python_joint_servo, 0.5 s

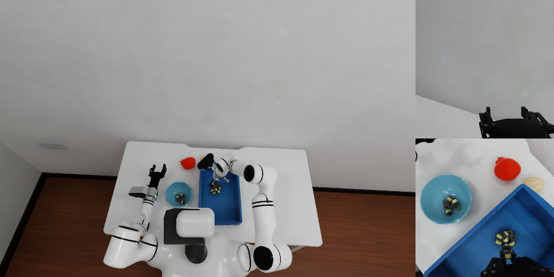R joints 102 89 -16 62 -40 36 -9, 392 -41 170, 10 12 -99, 80 -59 1, 14. L joints -14 -120 118 19 -33 60 -27, 473 277 153, 100 -7 -6, -4 -93 36, 62. Camera -112 -36 1417, 53 4 -84, 8 -100 1
right.servo_j([1.775, 1.559, -0.274, 1.086, -0.697, 0.629, -0.153])
right.gripper.move(0.014)
left.servo_j([-0.243, -2.089, 2.058, 0.324, -0.571, 1.054, -0.473])
left.gripper.move(0.062)

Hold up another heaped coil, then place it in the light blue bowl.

right.servo_j([2.036, 1.486, -0.265, 1.014, -0.517, 0.928, 0.171])
right.gripper.move(0.000)
